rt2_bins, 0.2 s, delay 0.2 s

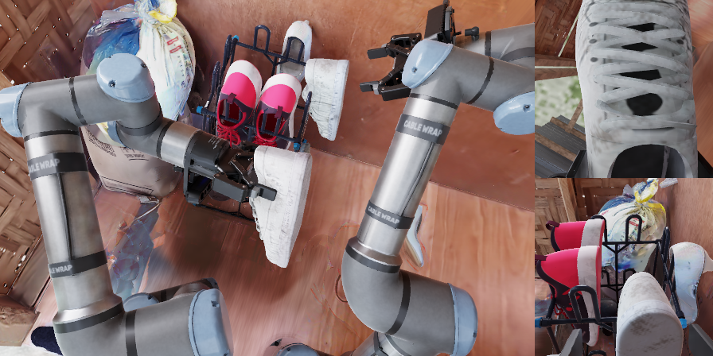R 566 -120 655, 1 82 -57, 100 -1 0, 88. L 274 -26 645, -8 -99 6, 87 -10 -48, 83. Camera 3 -14 1227, 42 2 -91, 28 -95 11

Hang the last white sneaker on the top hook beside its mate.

0 128 128 128 128 128 128 0 128 128 128 128 128 129 126
